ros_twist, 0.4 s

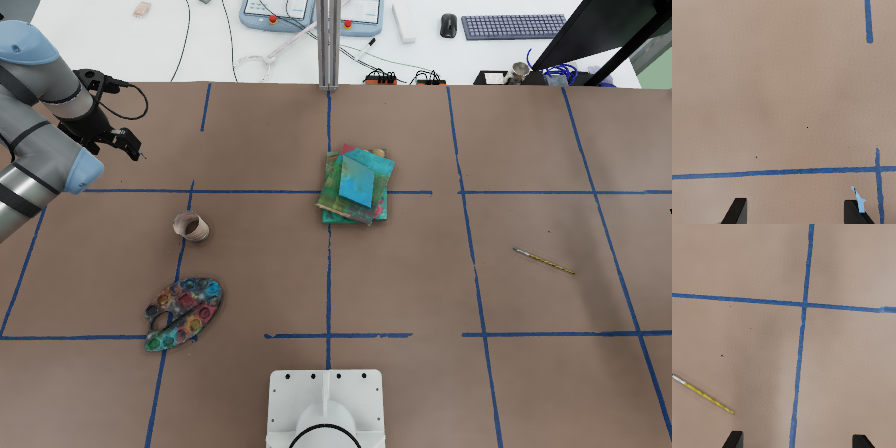R 437 -793 217, -1 4 -100, 6 -100 -4, 87. L 627 522 146, -4 12 -99, -11 -99 -11, 88. Camera 194 -4 829, 34 -2 -94, -1 -100 2

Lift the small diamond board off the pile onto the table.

right_twist: {linear: {x: 0.000, y: 0.000, z: 0.000}, angular: {x: 0.00, y: 0.00, z: 0.00}}
right_gripper: {position: 0.087}
left_twist: {linear: {x: 0.013, y: -0.269, z: -0.034}, angular: {x: -0.04, y: -0.03, z: -0.04}}
left_gripper: {position: 0.088}
